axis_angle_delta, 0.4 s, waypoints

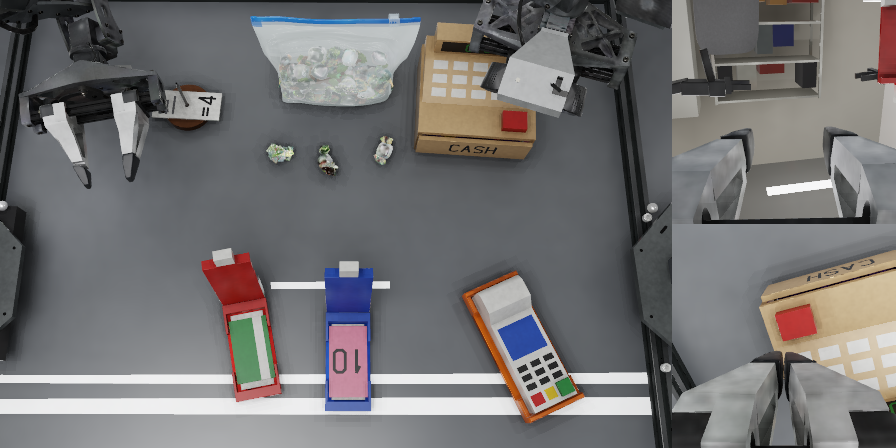R 191 -227 158, -12 -6 -99, 35 93 -10, 0. L 104 244 131, -97 -19 -16, 20 -98 -1, 39. Camera -158 -16 826, 28 1 -96, 0 -100 -1

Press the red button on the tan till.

right position: 0.5 -0.5 -2.7; rotation: 0.21 -0.32 0.92 15.6
left position: 0.0 0.0 0.0; gripper: 4.0
